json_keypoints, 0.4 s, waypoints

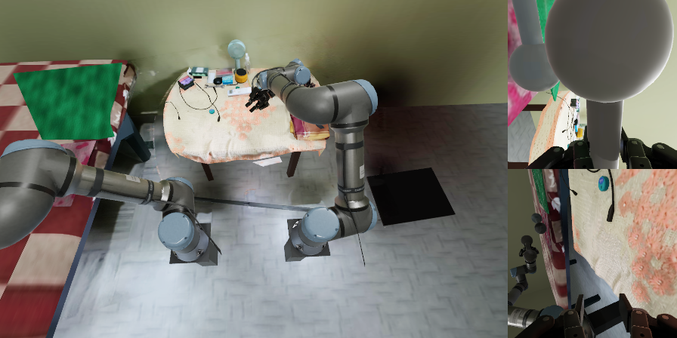R 631 -26 616, -41 79 -45, 6 -46 -88, 44. L 293 805 693, 94 -34 -5, 5 -1 100, 32. Camera -199 -15 1469, 48 -2 -88, -5 -100 -1
{"right": {"points": [681.1, -121.0, 669.7, 629.4, -11.0, 644.4, 633.5, -40.6, 587.9]}, "left": {"points": [180.7, 846.1, 698.6, 294.7, 805.3, 718.9, 292.1, 805.5, 666.5]}}

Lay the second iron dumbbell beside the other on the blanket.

{"right": {"points": [681.3, -121.1, 669.8, 629.5, -11.0, 644.7, 633.7, -40.8, 587.8]}, "left": {"points": [179.9, 952.5, 660.9, 296.1, 921.3, 656.6, 293.7, 921.5, 636.7]}}
